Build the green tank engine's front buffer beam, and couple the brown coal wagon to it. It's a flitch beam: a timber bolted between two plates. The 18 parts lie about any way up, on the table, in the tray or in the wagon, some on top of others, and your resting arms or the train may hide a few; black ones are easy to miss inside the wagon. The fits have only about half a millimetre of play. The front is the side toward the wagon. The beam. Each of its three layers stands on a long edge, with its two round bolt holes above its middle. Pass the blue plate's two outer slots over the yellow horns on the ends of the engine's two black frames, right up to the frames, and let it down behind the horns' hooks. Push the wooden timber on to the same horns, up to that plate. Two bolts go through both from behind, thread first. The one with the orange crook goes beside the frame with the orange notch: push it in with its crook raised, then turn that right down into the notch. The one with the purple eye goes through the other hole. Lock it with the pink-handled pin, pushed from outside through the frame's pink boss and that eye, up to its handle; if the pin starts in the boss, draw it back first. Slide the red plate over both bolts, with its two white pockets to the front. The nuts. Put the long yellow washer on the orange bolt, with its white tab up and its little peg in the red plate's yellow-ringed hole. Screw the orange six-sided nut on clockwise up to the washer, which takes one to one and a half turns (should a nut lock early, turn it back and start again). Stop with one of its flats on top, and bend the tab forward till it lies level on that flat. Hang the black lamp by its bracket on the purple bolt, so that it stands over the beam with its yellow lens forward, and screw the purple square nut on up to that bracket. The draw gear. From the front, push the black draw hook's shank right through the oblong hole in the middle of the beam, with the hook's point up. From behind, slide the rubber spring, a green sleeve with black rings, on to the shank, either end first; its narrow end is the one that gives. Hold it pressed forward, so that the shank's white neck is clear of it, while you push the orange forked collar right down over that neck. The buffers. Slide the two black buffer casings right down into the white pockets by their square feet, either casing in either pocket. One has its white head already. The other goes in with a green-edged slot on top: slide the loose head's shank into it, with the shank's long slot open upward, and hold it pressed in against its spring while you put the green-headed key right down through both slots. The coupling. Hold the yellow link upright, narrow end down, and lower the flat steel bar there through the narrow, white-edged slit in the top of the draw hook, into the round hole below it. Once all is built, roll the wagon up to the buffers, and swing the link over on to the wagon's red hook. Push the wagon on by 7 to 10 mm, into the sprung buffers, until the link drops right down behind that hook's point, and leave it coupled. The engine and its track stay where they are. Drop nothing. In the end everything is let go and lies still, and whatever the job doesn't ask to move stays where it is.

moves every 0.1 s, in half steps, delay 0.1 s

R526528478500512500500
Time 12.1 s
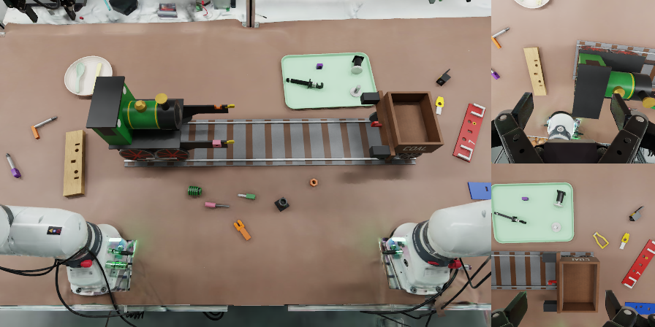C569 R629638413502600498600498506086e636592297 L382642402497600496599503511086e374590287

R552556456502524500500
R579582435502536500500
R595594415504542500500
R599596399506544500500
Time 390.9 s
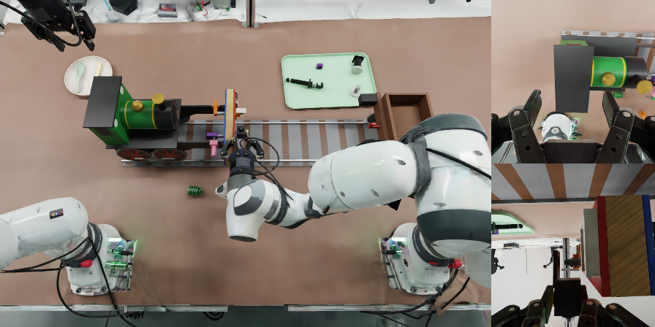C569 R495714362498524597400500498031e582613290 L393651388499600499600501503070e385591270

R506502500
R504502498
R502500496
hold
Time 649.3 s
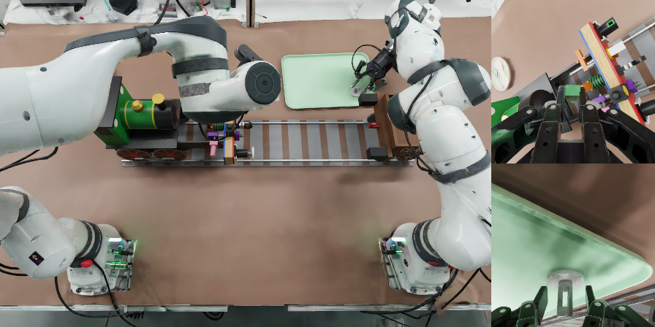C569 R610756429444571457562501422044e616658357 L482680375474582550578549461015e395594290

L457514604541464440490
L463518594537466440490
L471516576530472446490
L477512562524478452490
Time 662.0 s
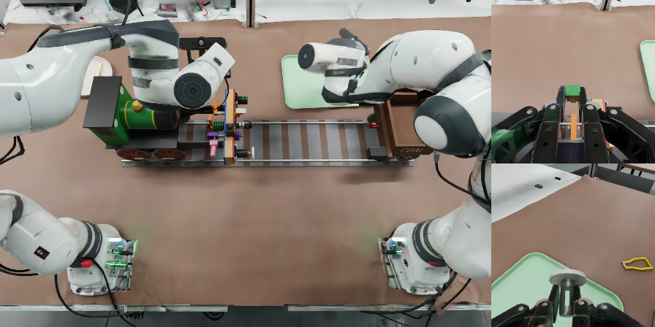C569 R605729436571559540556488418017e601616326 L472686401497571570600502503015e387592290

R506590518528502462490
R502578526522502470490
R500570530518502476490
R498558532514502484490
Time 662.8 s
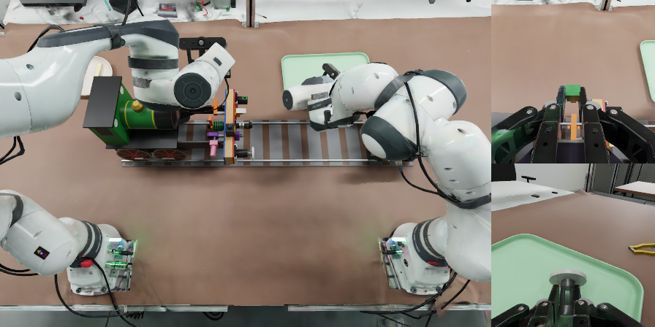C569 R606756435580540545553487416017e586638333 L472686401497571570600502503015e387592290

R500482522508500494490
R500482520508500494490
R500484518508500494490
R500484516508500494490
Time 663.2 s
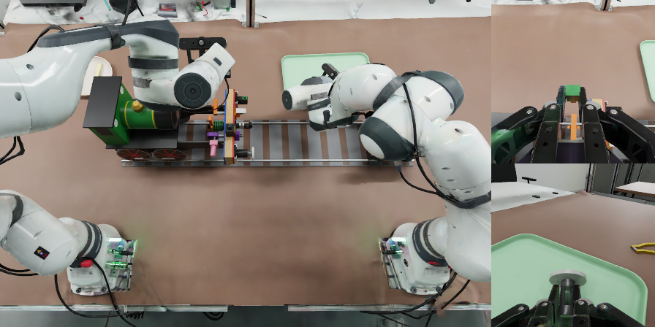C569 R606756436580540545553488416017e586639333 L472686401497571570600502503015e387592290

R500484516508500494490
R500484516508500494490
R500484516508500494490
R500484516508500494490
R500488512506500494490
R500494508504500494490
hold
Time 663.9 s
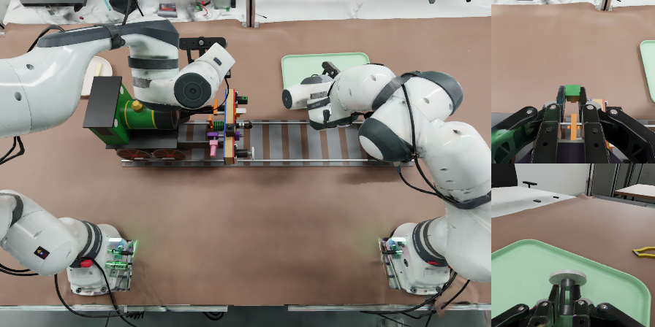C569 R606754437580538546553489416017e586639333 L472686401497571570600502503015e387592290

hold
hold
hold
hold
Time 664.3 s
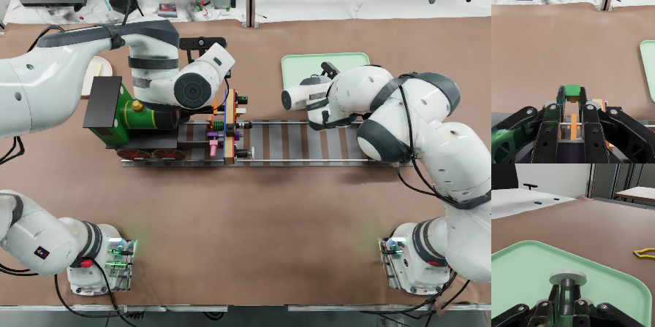C569 R606754437581537546553489416017e585640333 L472686401497571570600502503015e387592290

hold
hold
hold
hold
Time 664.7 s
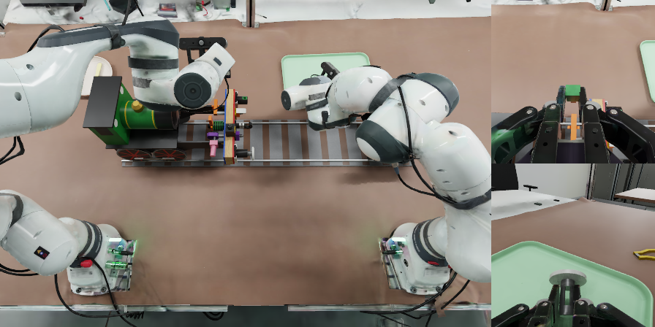C569 R606754438581536546553489416017e585641333 L472686401497571570600502503015e387592290

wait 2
R500506500
R500512502
R500512502
R500516502
R500520500
R500518500
R500520500
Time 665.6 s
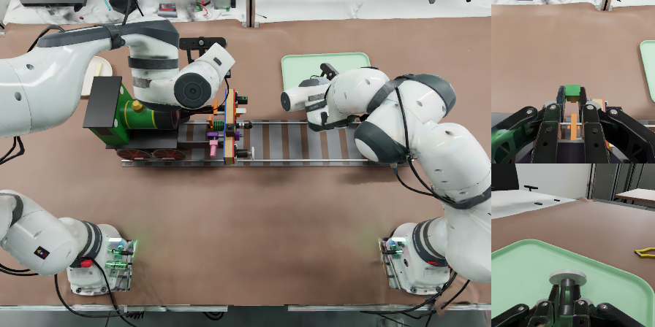C569 R606756438581535547553489416017e584642333 L472686401497571570600502503015e387592290

R500522500
R498518500
R498520500
R498522500
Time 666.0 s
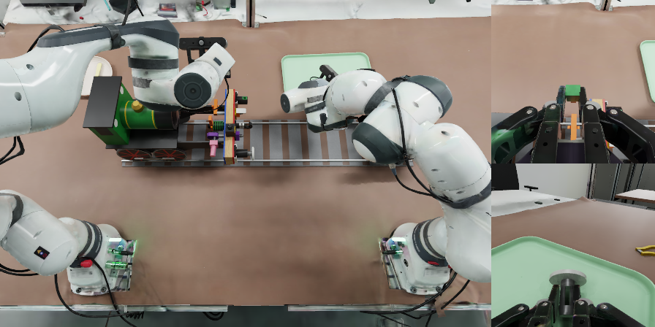C569 R606758438581535547553488416017e584644334 L472686401497571570600502503015e387592290

R500520500
R500524500
R500500500500500500490
hold
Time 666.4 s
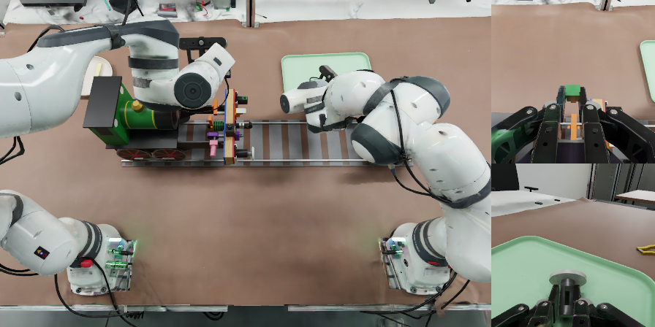C569 R606758438581534547553488416017e583645334 L472686401497571570600502503015e387592290

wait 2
R500500500500500500528
R500500500500500500528
R500500500500500500528
R500502500500500500520
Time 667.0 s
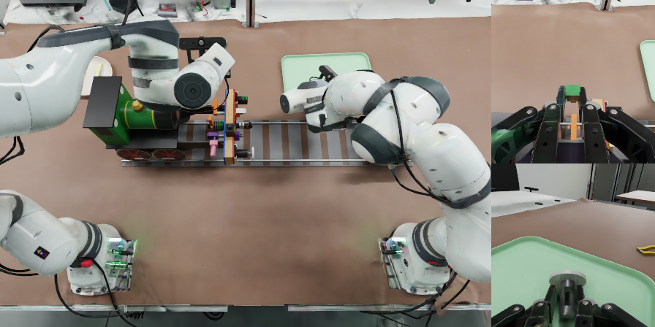C569 R606758438581534547553489416030e583645334 L472686401497571570600502503015e387592290

R500502498500500500509
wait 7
R494474496
R486450494
R480424490496500500500
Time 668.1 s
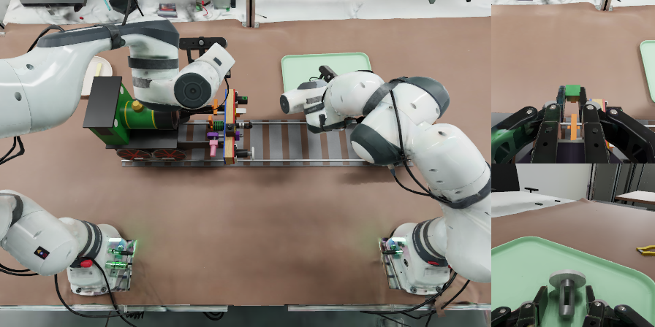C569 R606757438582534547553489416044e583645333 L472686401497571570600502503015e387592290

R474406484492498502500
R484410480468490506500
R496422476444482507500
R512442474426476509500
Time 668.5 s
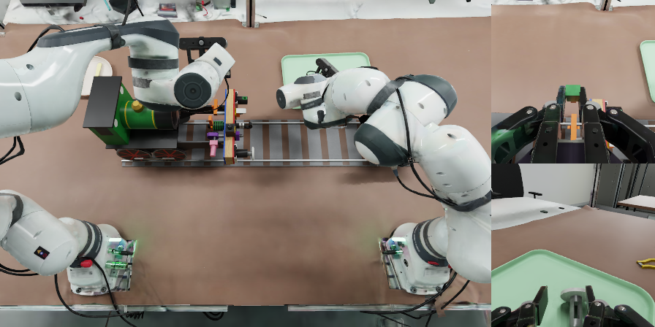C569 R601747440581534548555485418044e584639331 L472686401497571570600502503015e387592290

R518458474418472513500
R520468478418466515500
R516472478420462517500
R512474480422458519500
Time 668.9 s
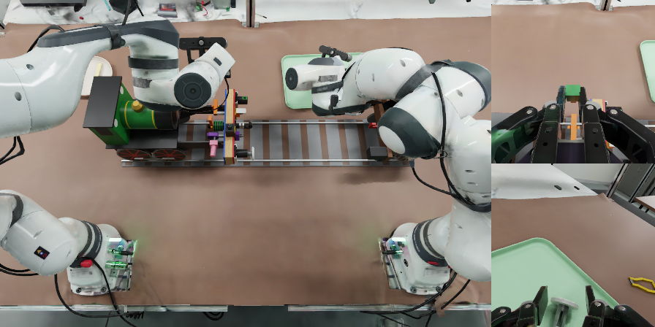C569 R603741439575549544564462433044e592628330 L472686401497571570600502503015e387592290

R508472480424454519500
R506470482428450519532
R506470484432446521532
R506470486436442523531
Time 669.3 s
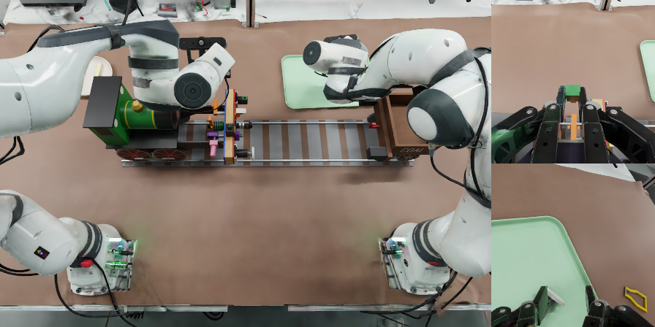C569 R606738440562571534578446469050e604618331 L472686401497571570600502503015e387592290

R506470486440440523521
R506470488444438525509
R506470490446436526500
R504472492450434528500
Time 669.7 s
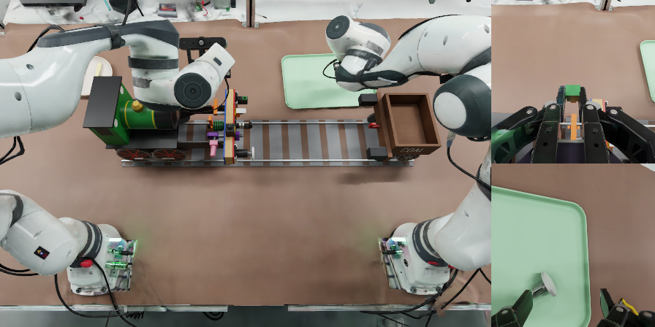C569 R608736440546585524586451509076e615614332 L472686401497571570600502503015e387592290

R504472496454432530500
R504474500460430532500
R504474506464428532500
R506476510468428534500
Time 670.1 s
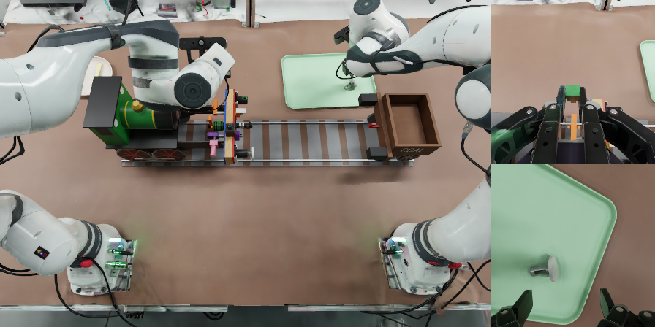C569 R610735439528595512583469547076e624612333 L472686401497571570600502503015e387592290

R504478514470428536500
R504482514474428538500
R504486516476428538500
R502494520478428542500
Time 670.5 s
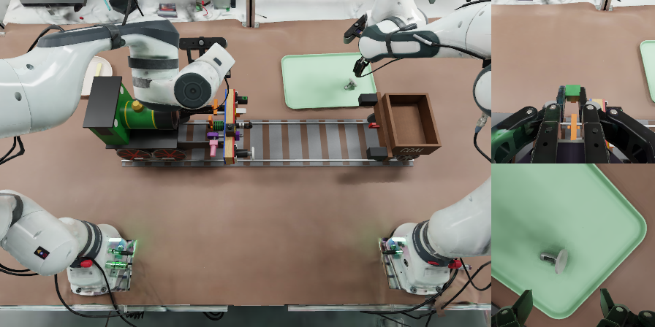C569 R612734439510600502564492576076e632612335 L472686401497571570600502503015e387592290

R500498522480428544500
R498502526484428548500
R498504528488428550500
R496504530492430554500
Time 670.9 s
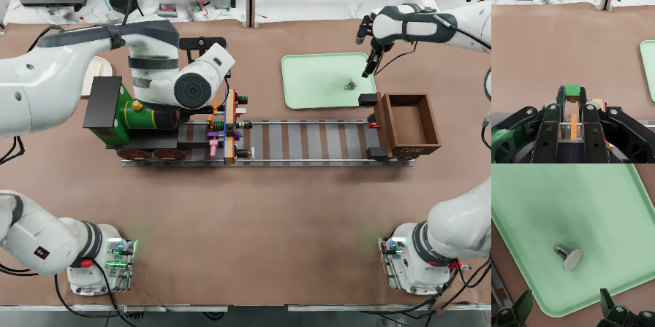C569 R614736439492599490533512593076e641616339 L472686401497571570600502503015e387592290

R496502530495430556500
R496502532499432558500
R496500532503434562500
R494498534505438564500
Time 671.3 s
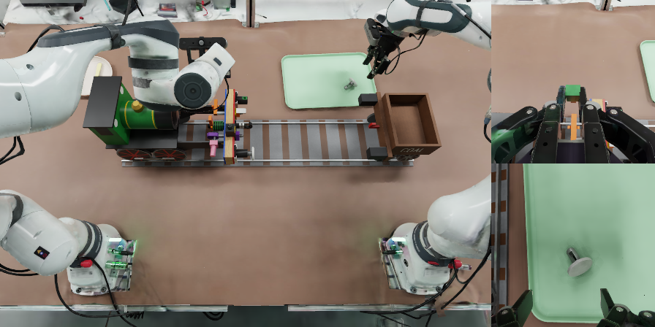C569 R615740439474594478496522598076e650626346 L472686401497571570600502503015e387592290

R494498534509442564500
R492498536511448562500
R492500536513452560500
R488504532513458556500
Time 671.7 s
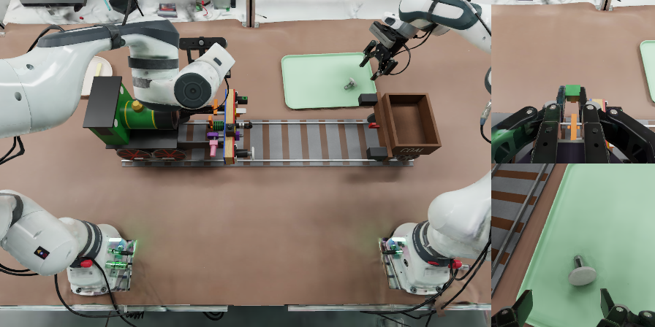C569 R616743440460586469466517592076e657637351 L472686401497571570600502503015e387592290

R486510532514464552500
R482520526512478540500
R478530520510488528500
R482514518510496520500
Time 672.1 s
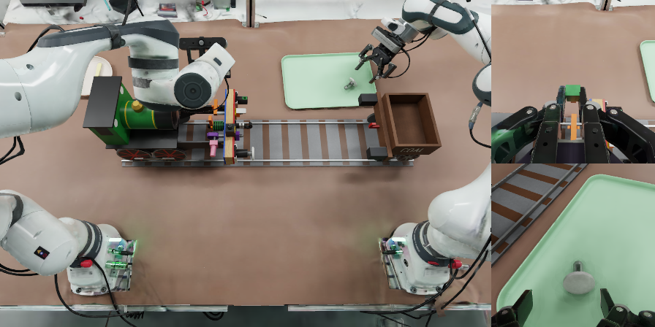C569 R614750440448576461445506584076e659651355 L472686401497571570600502503015e387592290

R488494520510498514500
R494474526510498510500
R498466528512498510500
R500466528510500508500
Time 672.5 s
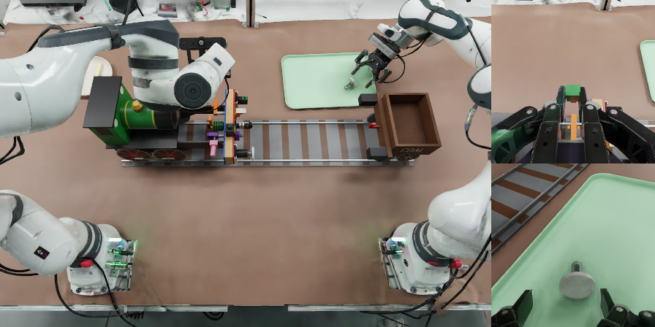C569 R612754439446574460444504583076e660656356 L472686401497571570600502503015e387592290

R502470522510498508500
R502472520510498508500
R502472520510498508500
R502472520508500508500
R502472520508500508500
R502472520508500508500
R502472520508500508500
R502472520508500508500
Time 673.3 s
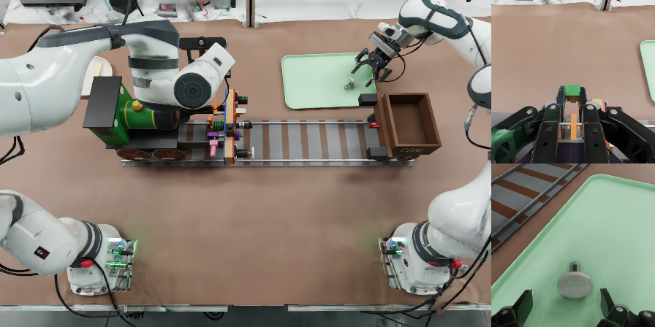C569 R612754440446575461444503583076e660656356 L472686401497571570600502503015e387592290

R500474518508500508500
R502480512506500506500
R502488504
R502494500
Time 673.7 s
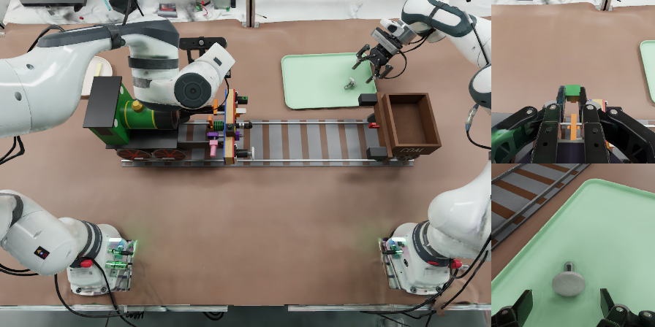C569 R612751443444574463444499583076e660655356 L472686401497571570600502503015e387592290

R500496498
R498496498
R498496498
R498496498
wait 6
R500502496
hold
hold
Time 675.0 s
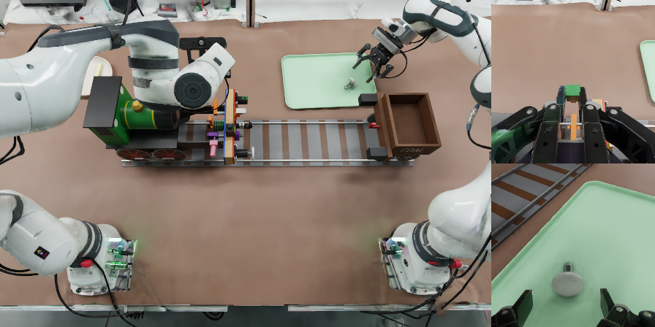C569 R612750443443574464444498583076e661655356 L472686401497571570600502503015e387592290

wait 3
R494510494496498504500
R488520490494498506500
R484528486492498508500
R482532488492498510500
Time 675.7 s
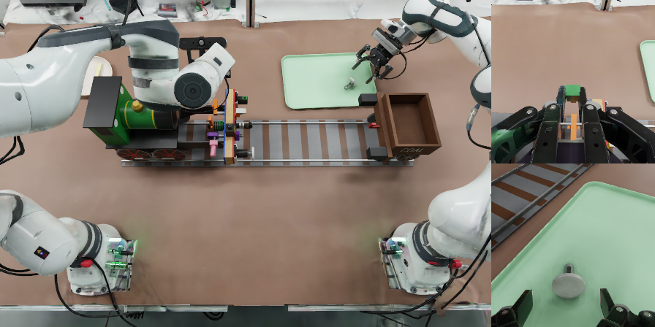C569 R612751442443573463444498583076e661655356 L472686401497571570600502503015e387592290

R486528492492498508500
R486524494494498506500
R486518498
R486516502
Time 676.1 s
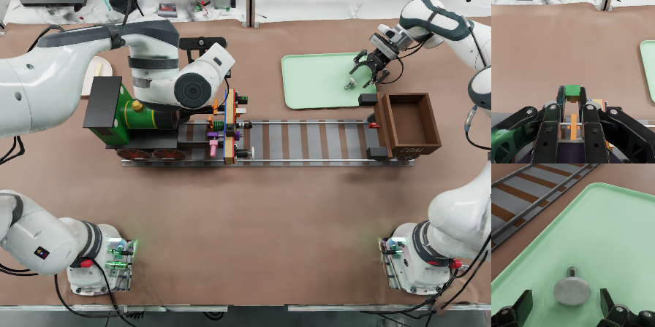C569 R610755440441571461443499582076e661658357 L472686401497571570600502503015e387592290

R484516502
R484520500
R486518500
R488518502
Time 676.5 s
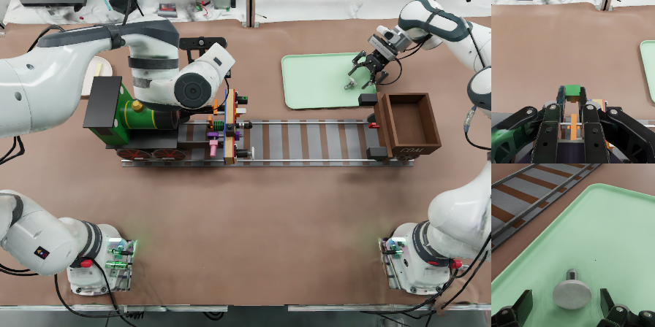C569 R609756439441570460443499582076e661659357 L472686401497571570600502503015e387592290

R490514504
R490514506
R490512508
R490512508
R492512508
R492514508
R492514508
R492514508
R492514508
R492514508
R492512508
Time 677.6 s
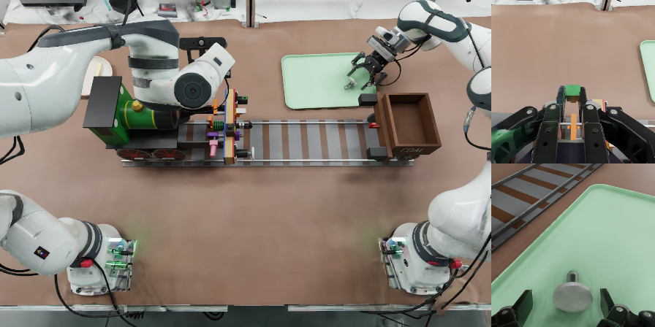C569 R608756438440569459443499582076e661659357 L472686401497571570600502503015e387592290

R496510508
R500504510
R504502510
R504500510
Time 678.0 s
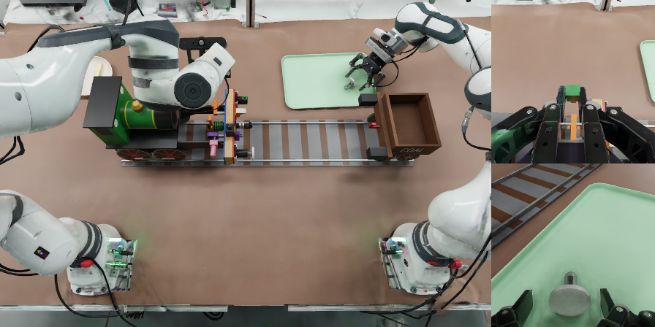C569 R607758438440569459443499582076e660660357 L472686401497571570600502503015e387592290

R504500508
R504500506
R504500506
R504500506
R504500506
R504500506
R504500506
R502500506
hold
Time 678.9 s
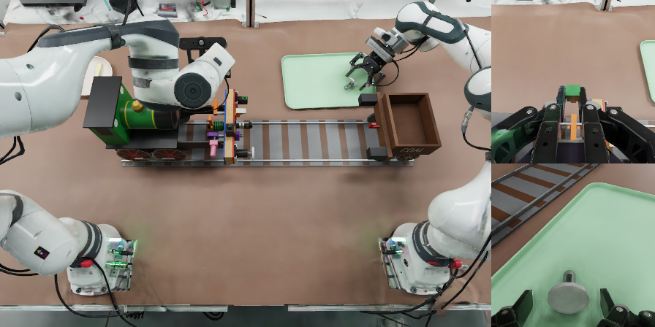C569 R607758439440569460443499582076e660661357 L472686401497571570600502503015e387592290

hold
hold
R504500496
R504500496
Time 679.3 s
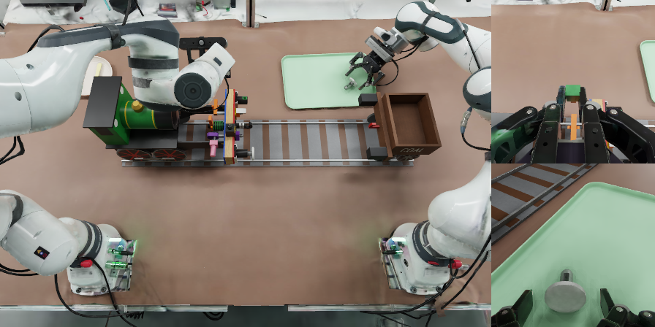C569 R607758440440569460443498582076e660661357 L472686401497571570600502503015e387592290

R504500496
R504500496498500500460
R504500496498500500460
R504498496498500500460
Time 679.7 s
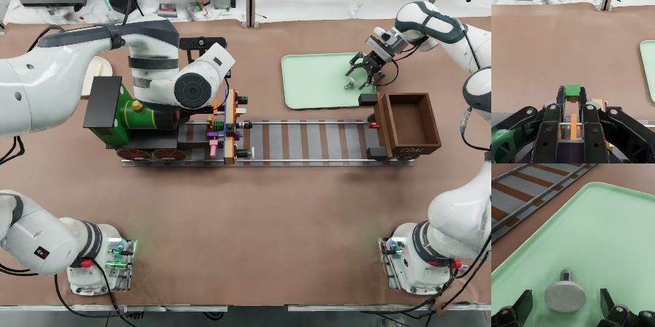C569 R607758440440569460443498582069e660661357 L472686401497571570600502503015e387592290

R504498496498498500460
R504498496498498500460
R504498496498500500460
R502498496498500500460
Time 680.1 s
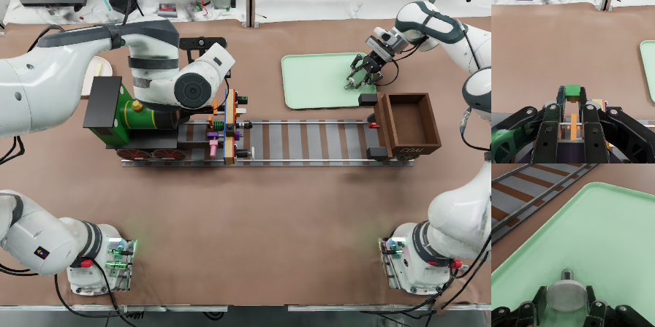C569 R607758440440569460443498582046e660662357 L472686401497571570600502503015e387592290

R502498496498500498460
R502498496
R502498496
R502498496
R502498496
R502478496
R502458496
R502438496
R502422496
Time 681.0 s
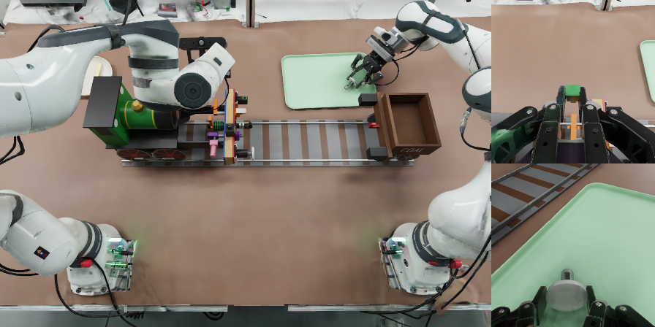C569 R607758440440569460443498582046e660662357 L472686401497571570600502503015e387592290

R500412496
R500410492
R500434488
R502458484
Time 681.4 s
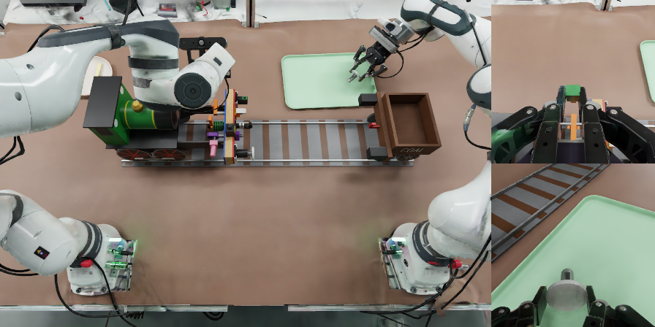C569 R607747441441570460442498582046e659657357 L472686401497571570600502503015e387592290

R502478482
R500488480
R500490480
R500490482
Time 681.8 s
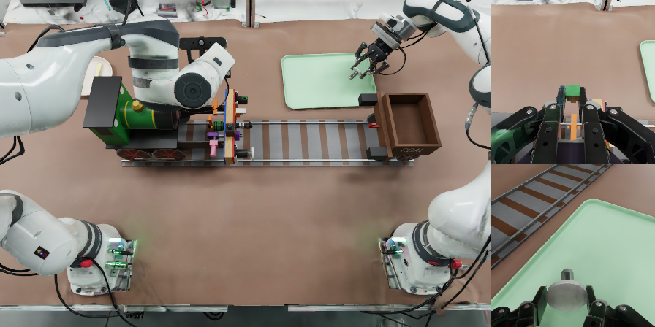C569 R607744441441570460442498581046e659655356 L472686401497571570600502503015e387592290

R500488482
R500488484
R498488484
R498490486
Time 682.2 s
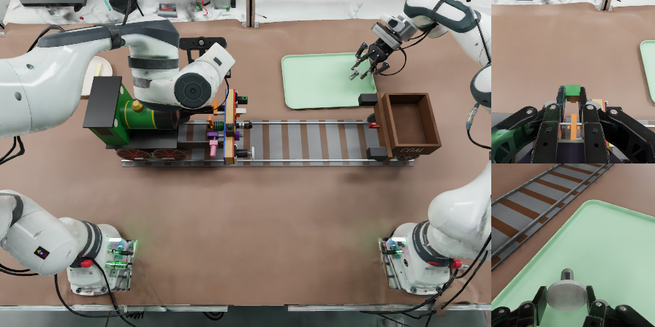C569 R607744441441570460443498582046e660655356 L472686401497571570600502503015e387592290

R496490486
R496490486
R496490486
R496490486
R498492486
R500494490
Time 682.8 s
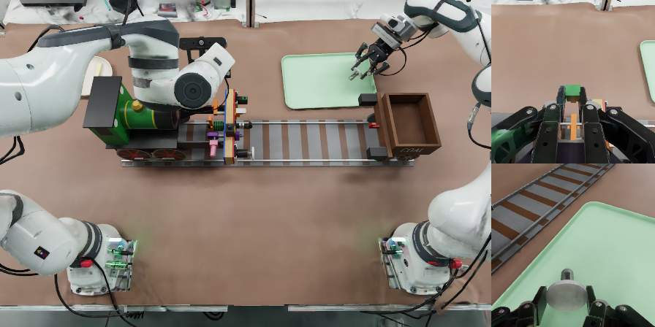C569 R607743440440569459443499582046e660654356 L472686401497571570600502503015e387592290

R502498496
hold
R498504502
R498504504
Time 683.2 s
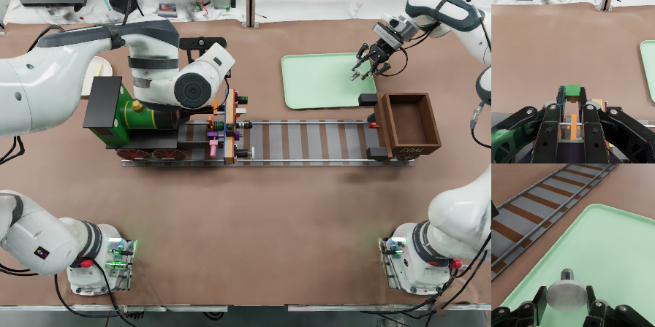C569 R607742439441569459443500582046e661652355 L472686401497571570600502503015e387592290

R498504504
R498502506
R498502506
R498502506
R498502506
R494460504
R490418502
R480380496502502502490
R474360486502502502490
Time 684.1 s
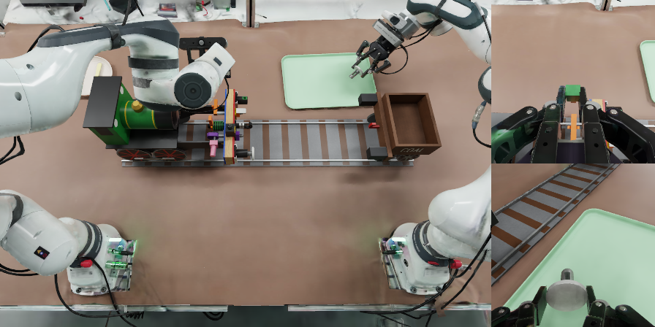C569 R606737439439568460444499583046e661649354 L472686401497571570600502503015e387592290

R464360474500506502490
R454370466500510504490
R440386457498516506490
R430398455498520506490
